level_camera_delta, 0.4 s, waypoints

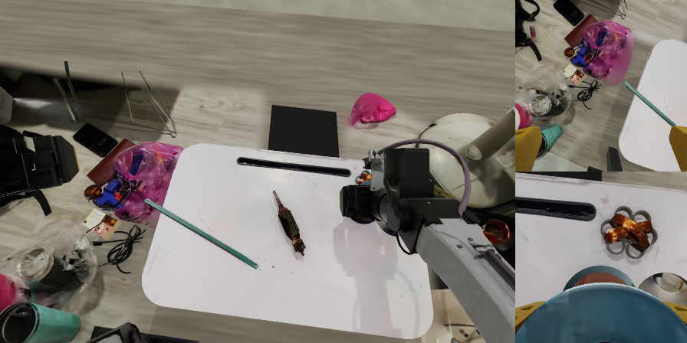R 237 615 233, 4 89 46, 100 -4 -2, 75. L -321 384 190, -9 89 45, 98 -1 21, 94. Camera 696, 0 90 43, 100 0 0

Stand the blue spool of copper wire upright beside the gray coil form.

R493536487491496504459 L500500500
